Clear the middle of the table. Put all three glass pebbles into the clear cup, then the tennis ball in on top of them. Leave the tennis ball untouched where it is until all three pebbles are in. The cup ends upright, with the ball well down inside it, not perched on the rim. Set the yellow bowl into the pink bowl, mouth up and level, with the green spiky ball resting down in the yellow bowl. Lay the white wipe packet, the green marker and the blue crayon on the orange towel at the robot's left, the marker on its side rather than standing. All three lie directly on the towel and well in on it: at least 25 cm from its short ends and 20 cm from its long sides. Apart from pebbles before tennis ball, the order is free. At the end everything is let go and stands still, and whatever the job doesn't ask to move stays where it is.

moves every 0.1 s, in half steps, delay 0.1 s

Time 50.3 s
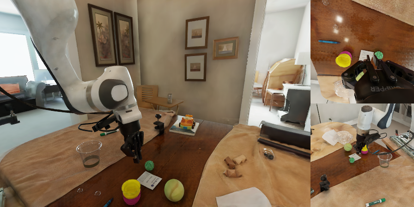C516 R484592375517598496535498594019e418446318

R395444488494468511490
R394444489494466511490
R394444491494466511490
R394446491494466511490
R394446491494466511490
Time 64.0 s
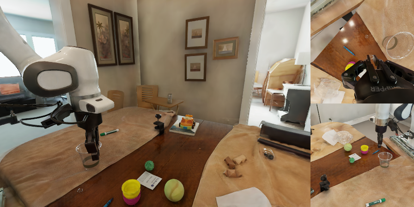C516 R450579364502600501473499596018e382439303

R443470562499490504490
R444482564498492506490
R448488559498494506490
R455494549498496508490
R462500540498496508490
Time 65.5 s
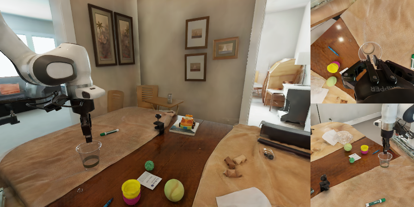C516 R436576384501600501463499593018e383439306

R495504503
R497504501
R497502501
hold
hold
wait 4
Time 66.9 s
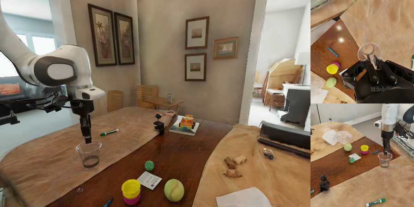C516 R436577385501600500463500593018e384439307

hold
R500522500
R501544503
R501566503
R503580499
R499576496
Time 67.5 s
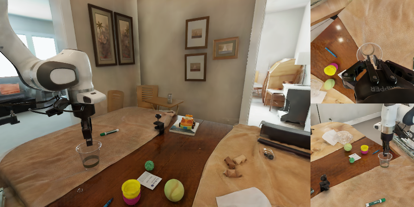C516 R436582385501600501463500593018e388439310

R497568495
R497548495
R499532496
R499516496501500498514
R501506498501500498508
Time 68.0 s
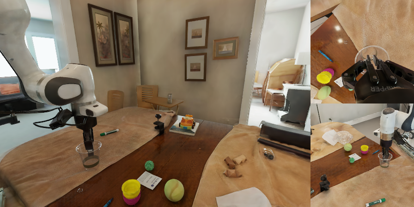C516 R436592385499600500463500593018e398441317

R501502498501500498508
hold
R501500496
R501500496
R501502496
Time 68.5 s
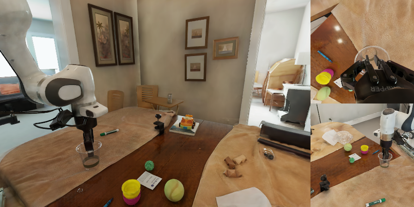C516 R436592386499600501464499593026e398441317

R501502496
R501502496
R501502496
R501474496
R501448496
R501406492499504502500
R497370484498508506500
R496364467500516513500
R492372451501522517500
R491406428502526521500
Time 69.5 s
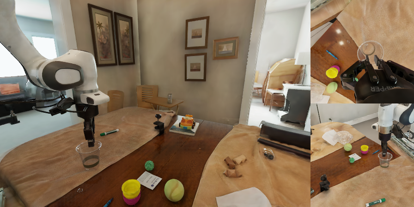C516 R438578384496600500472499596026e388439310

R490436413502528526500
R488470406504528528516
R485496401505530529516
R485522407505530529513
R484538417505530529500
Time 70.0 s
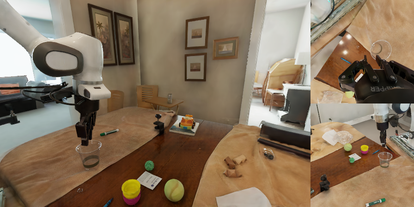C516 R441571369483599501494498600040e379439301

R481554435505530529500
R480568450505530529500
R482578469505530529500
R489582482507530525500
R494568494506522521500
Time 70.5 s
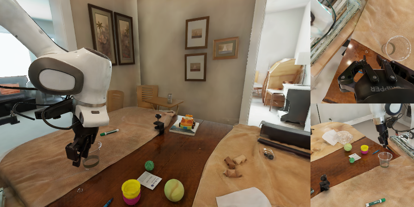C516 R439581357469595506516499599042e386439303

R494560498507518517500
R496550505506516514500
R499540510507514513500
R503534511507512511500
R503528511508510509500
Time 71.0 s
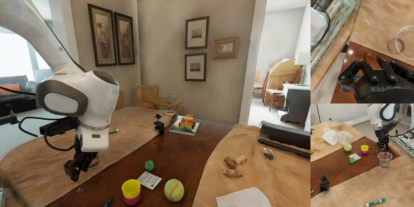C516 R438592355462592510529501596042e399440309

R503520509508506507500
R503518509507504504500
R503516509508502502500
R501516509508500502500
R501516509508500502500
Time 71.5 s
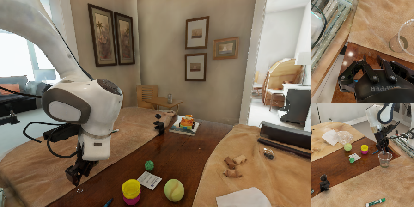C516 R438596355460591512532502595042e405441312

R502512507508500502500
R502508507506500502500
R502504507506500500500
R502500507506500500500
R502498507506500500500
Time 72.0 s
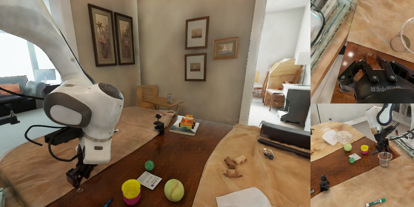C516 R438598355459590512533502595042e408442313

R502498507508500501500
R502498507508500501500
R502498507506500500500
R502498507506500500500
R500498506506500500500
R500498506506500500500
R500498506506498500500
R500498506506498500500
R493514508506498500500
R486530510506500500500
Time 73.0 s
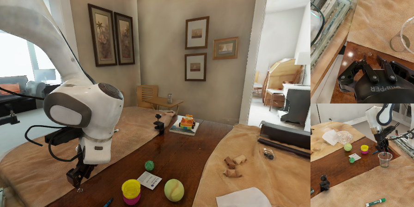C516 R439599355459590512533502595042e408442314

R477542512506500502500
R471550512
R473546512
R475538511
R484526512
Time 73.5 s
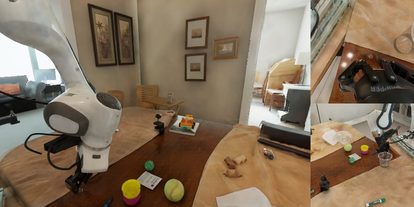C516 R436605356459590513533501594042e414444317

R488516511505498497500
R494508511505498497500
R496502511505498497500
R497500510
R497500510
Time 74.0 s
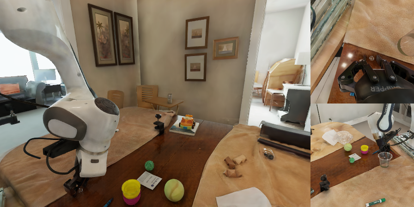C516 R434608356459590513533502594042e417445319

R497500510
R497500510
R495500509
R495500509
R496500507
R496500505
R499500504503498499460
R497500501502498501460
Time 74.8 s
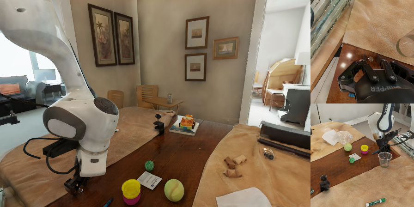C516 R434608357459590514533500594040e416445319

R500500500502498501462
R501500498502500501471
R501500498502500501480
R501500498500500500485
R501500498500500500485
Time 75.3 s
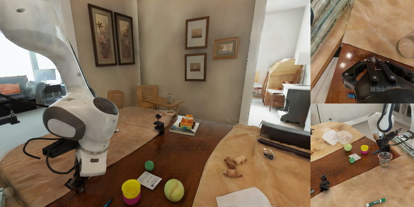C516 R434608358459590514532499595016e416445319

R501500498500500500485
hold
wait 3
R508476496
R514454494
R523414493
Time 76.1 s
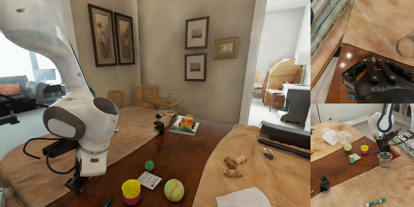C516 R434608357459590515532499595016e415445319

R530376493
R530352499497492489490
R527342502493484475490
R514356509491480468490
R500374515489478467490
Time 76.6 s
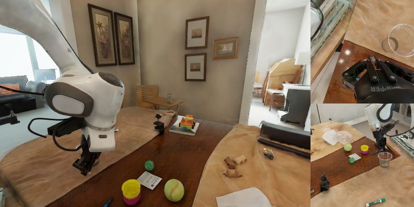C516 R442590360464592514526496597016e401440310

R482402524489480469490
R473424531486482470490
R469448538486482470490
R467464544486484472490
R474478548488484471490
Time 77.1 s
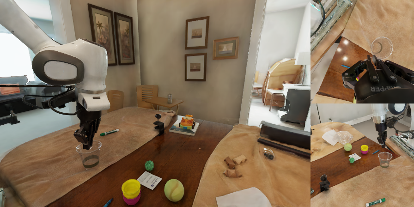C516 R440574371480598508510494599016e382439302

R482486549490486472490
R492492539491490476490
R497502530491494481490
R501508523493496483490
R504514520492496485490
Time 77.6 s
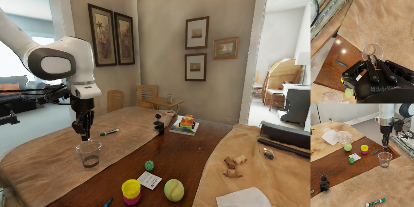C516 R436572381493600504500496600016e378440302

R503518518493496487490
R503518516493498489490
R505514510494500492490
R506514506495502494490
R508516502495502494490
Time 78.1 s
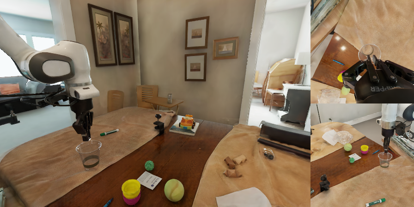C516 R434574384498600503496497600016e380439305

R509518499495502496490
R509516499495504496490
R509512497495504496490
R509506497495504496490
R510504495495504494490
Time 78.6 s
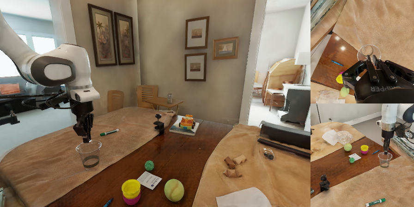C516 R434576385498600503496497600016e382439306

R512502495495504494490
R512502495495502494490
R510502495495502496490
R510502495495502496490
R510502495495502496490
R510502495495504496490
R510500495495502496490
R510500495495502496490
R510500495495502496490
R510500495495502496490
R512524495495502496490
R511546497495504496490
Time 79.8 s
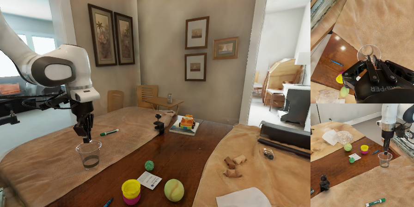C516 R434577385499600503496497600016e382439307

R508566501
R506578502
R502576501
R501568498
R501548498
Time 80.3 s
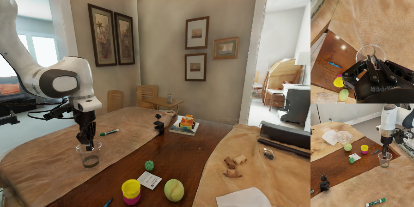C516 R436587385501600501496499600016e392440314

R501532498
R501516498500502500514
R503506499501502498511
R503502499501500498511
R504500499
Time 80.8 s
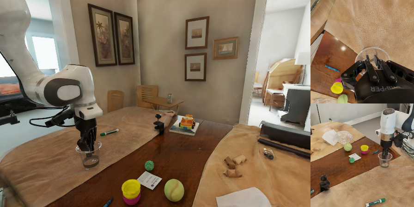C516 R435592385499600501497499600025e398441318

R503500497
R503500497
R503500497
R503500497
R503500497
R503500497
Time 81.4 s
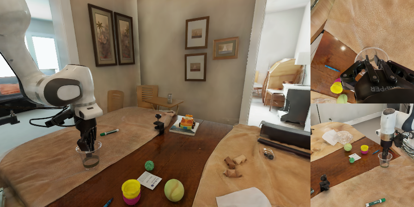C516 R435592385500600501496499600027e398441318

R503500497
R501476496
R501452496
R504410495500496500500
R505374491498490499500
